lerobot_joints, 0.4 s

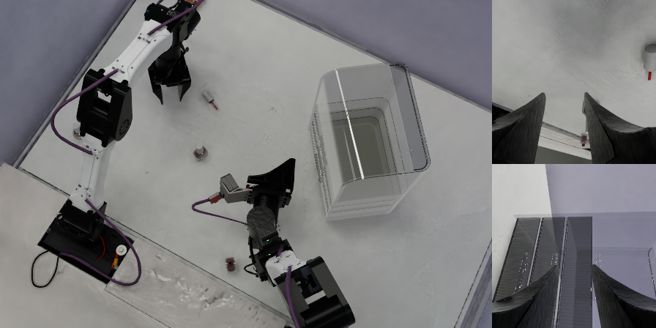R joints 56 100 31 62 34 -82, 332 -43 144, 93 35 -10, 12 -3 99, 35. L joints 1 129 114 -83 -4 -42, 380 303 76, -15 8 -99, 68 -72 -16, 42. Camera -108 -178 1449, 29 16 -94, 48 -88 0
{"right_j1.pos": 56.3, "right_j2.pos": 100.4, "right_j3.pos": 31.2, "right_j4.pos": 62.5, "right_j5.pos": 34.1, "right_j6.pos": -81.6, "right_grip.pos": 40, "left_j1.pos": 1.0, "left_j2.pos": 129.4, "left_j3.pos": 114.3, "left_j4.pos": -83.0, "left_j5.pos": -4.0, "left_j6.pos": -42.1, "left_grip.pos": 49}

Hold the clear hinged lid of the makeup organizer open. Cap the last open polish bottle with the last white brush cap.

{"right_j1.pos": 54.9, "right_j2.pos": 99.4, "right_j3.pos": 29.6, "right_j4.pos": 68.4, "right_j5.pos": 37.0, "right_j6.pos": -89.5, "right_grip.pos": 40, "left_j1.pos": -3.6, "left_j2.pos": 134.1, "left_j3.pos": 120.3, "left_j4.pos": -76.8, "left_j5.pos": -1.6, "left_j6.pos": -71.3, "left_grip.pos": 48}
